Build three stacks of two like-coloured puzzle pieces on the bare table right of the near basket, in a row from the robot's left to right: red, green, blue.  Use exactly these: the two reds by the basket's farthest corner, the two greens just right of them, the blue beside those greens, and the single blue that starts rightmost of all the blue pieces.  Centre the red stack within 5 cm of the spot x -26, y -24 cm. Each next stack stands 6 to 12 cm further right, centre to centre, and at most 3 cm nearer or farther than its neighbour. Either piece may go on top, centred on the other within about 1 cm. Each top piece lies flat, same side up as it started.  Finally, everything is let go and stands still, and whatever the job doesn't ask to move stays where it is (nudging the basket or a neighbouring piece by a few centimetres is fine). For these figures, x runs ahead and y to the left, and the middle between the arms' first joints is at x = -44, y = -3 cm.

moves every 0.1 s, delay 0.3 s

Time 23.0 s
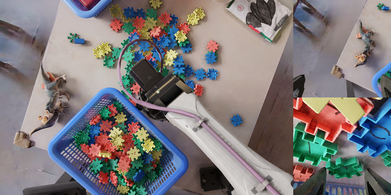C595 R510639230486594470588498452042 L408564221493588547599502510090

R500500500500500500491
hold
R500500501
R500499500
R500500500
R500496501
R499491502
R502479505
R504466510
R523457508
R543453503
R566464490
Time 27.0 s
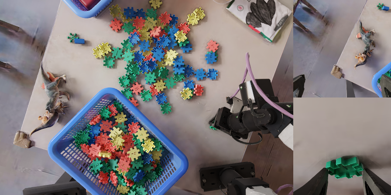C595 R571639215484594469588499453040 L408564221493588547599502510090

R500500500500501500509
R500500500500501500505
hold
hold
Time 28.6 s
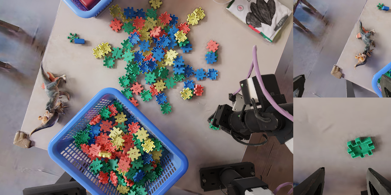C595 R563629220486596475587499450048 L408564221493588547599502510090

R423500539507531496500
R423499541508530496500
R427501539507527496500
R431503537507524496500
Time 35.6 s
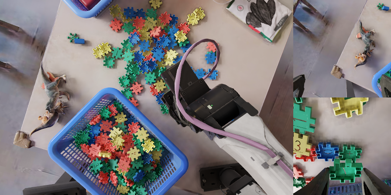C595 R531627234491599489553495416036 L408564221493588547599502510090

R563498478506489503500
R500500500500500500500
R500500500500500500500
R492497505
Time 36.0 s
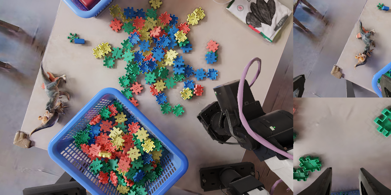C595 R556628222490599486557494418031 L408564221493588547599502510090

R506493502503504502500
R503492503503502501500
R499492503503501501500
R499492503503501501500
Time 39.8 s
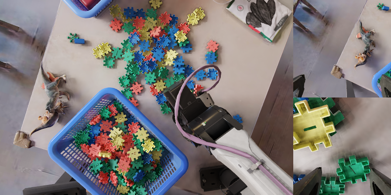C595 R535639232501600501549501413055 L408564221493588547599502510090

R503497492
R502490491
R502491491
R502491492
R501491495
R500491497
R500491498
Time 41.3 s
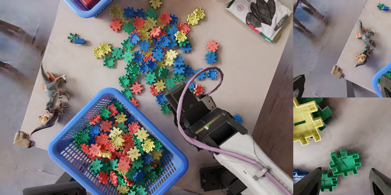C595 R536637229501600498549498413055 L408564221493588547599502510090

R499500502
R499500502
R499499502
R499499502
R499500502
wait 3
R500504501
R501508501
R501510501
R502512500
R503512498
R505512496
R506512494498500498500
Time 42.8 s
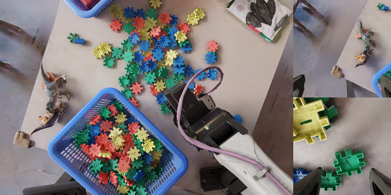C595 R535636231499600501549501413055 L408564221493588547599502510090

R506512493497500498500
R506511493497500497500
R505510495497500498500
R505510495498500498500
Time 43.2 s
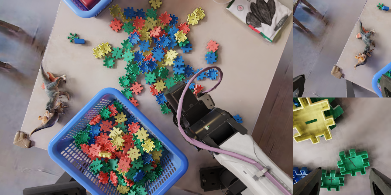C595 R535637231499600501549502413055 L408564221493588547599502510090

R504507496
R501503498
hold
hold
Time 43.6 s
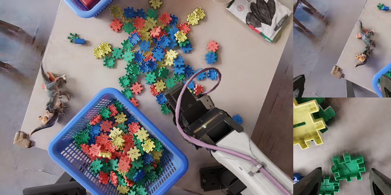C595 R536639229500600499549499413055 L408564221493588547599502510090

hold
hold
R501500501500500500475
R501499501500500500475
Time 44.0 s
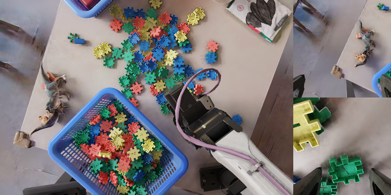C595 R536640229500600499549499413055 L408564221493588547599502510090

R500499501500500500486
R500500500500499500492
R500500500500499500492
R500499500500499500492
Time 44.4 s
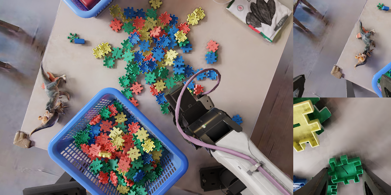C595 R536640229500600499549499413039 L408564221493588547599502510090

hold
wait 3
R500496501
R499492502
R500477501
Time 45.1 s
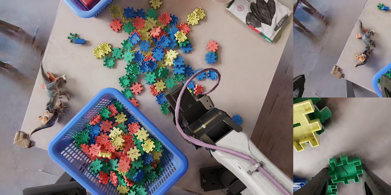C595 R536640229500600499550499413039 L408564221493588547599502510090

R500463501
R521456492500498500490
R541455483500495500490
R566471471499491499490
R578491462497487498490
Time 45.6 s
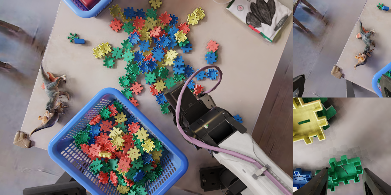C595 R536635230500600499550499414039 L408564221493588547599502510090

R574507461496485497490
R564512467497483498490
R543516479500484499490
R528519487501487500490
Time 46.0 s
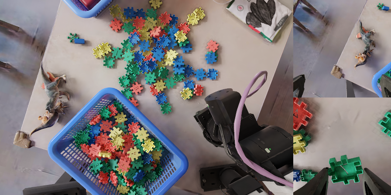C595 R555626223499600500553501415039 L408564221493588547599502510090

R512513497503490501490
R504506504504493501490
R500501507505496501490
R500500506504498501490
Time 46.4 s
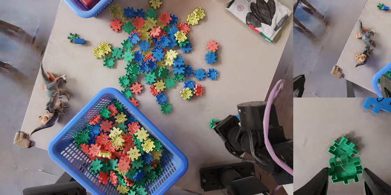C595 R570632214501600495562496421039 L408564221493588547599502510090

R500500503
R500500502
hold
hold
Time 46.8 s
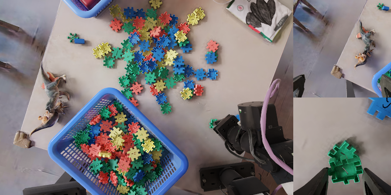C595 R571633215500600498566498425039 L408564221493588547599502510090

hold
hold
hold
hold
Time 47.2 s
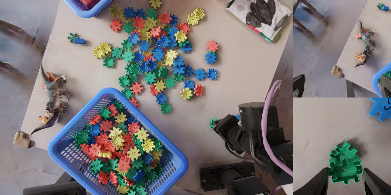C595 R571633216500600499566499425039 L408564221493588547599502510090

R499505500
R498511500
R498514500
R498515501
R498512502
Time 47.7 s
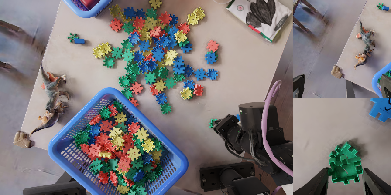C595 R571633216500600500566500425039 L408564221493588547599502510090

R498510503
R498507502
R498505501
R498503500
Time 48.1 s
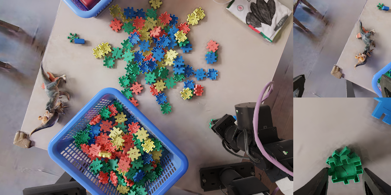C595 R571637215500600500566500425039 L408564221493588547599502510090

R499503499
R499503498
R499503498
R499502498
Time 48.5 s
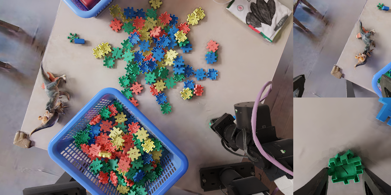C595 R571638216500600501566501425039 L408564221493588547599502510090

hold
hold
hold
R499501499499500500514
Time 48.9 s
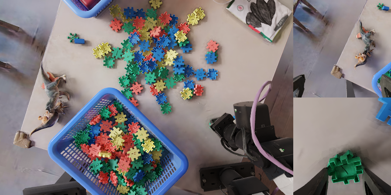C595 R571638216500600500565500424039 L408564221493588547599502510090

R499501499499500500508
R499500499499500500505
hold
R500498501
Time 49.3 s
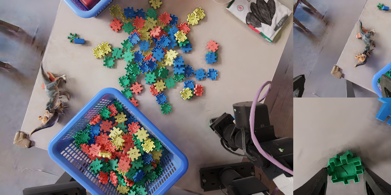C595 R571638216500600499565499424045 L408564221493588547599502510090

R500498501
R500498501
R500494502
R500490502
R497475503
R495461504500500502500
R472462511497499504500
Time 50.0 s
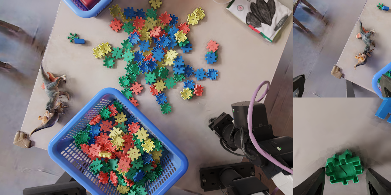C595 R570638215501600498565498424047 L408564221493588547599502510090

R450470514493499506500
R431487515488499508500
R425498517486501509500
R424502520486503510500
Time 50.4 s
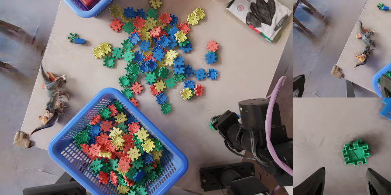C595 R565628220498600501566502425047 L408564221493588547599502510090

R421502522487503511500
R420501523487503512500
R420501522487502512500
R424503520487502510500
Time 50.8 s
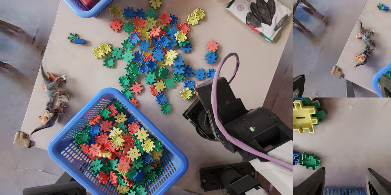C595 R541627228490599489570499428047 L408564221493588547599502510090

R428505517488502508500
R443509509490502505500
R457512502492502502500
R479510496493502500500
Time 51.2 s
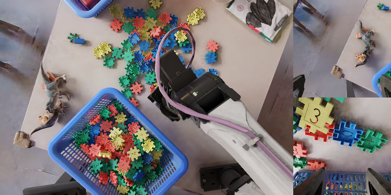C595 R514628238478596480570502429047 L408564221493588547599502510090

R492507496494502499500
R500504496496502499500
R501503498497501499500
R501503499497501499500
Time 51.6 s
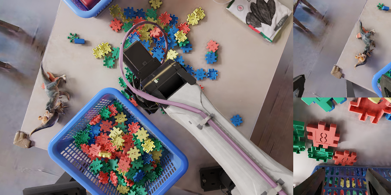C595 R500630240474594476570501429047 L408564221493588547599502510090

R501503499
R501503499
R501503499
R500502499
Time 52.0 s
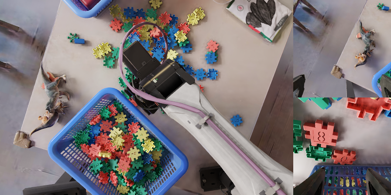C595 R500630240474593475569500428047 L408564221493588547599502510090

hold
hold
hold
hold
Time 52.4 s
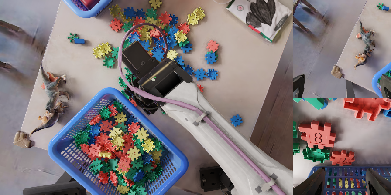C595 R500631239475593473569498428047 L408564221493588547599502510090

R497502497500500500460
R494504494500500500460
R492506491500500500472
R490508488501500500494
R491512488
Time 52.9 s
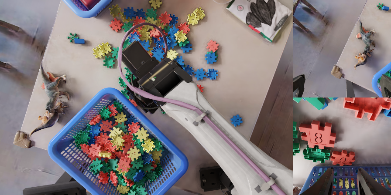C595 R500631239475593473569497427016 L408564221493588547599502510090

R493514490
R494513493
R494513495
R495512495
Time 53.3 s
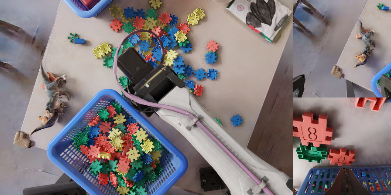C595 R498633236475593473568496427000 L408564221493588547599502510090

R495512495
R497510495
R498508496
R499506496
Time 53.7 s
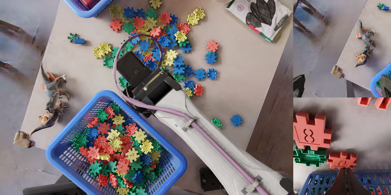C595 R497635236475593473568498427000 L408564221493588547599502510090

R499506497
R499506496
R500506496
R500504497
